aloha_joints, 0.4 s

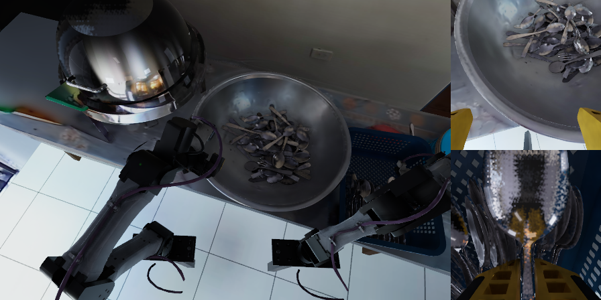R joints -59 108 78 -64 3 -49, 159 -519 63, -8 2 -100, -19 -98 -1, 8. L joints -29 57 64 -55 1 1, 234 96 251, 58 -34 -75, -51 -86 0, 92. Camera -102 12 909, 46 3 -89, 4 -100 -1
[-0.507, 0.991, 1.114, -0.965, 0.012, 0.016, 0.99, -1.031, 1.881, 1.367, -1.113, 0.056, -0.847, 0.09]

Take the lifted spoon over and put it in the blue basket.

[-0.501, 1.005, 1.114, -0.970, 0.019, 0.018, 1.00, -1.047, 1.894, 1.360, -1.114, 0.071, -0.861, 0.00]
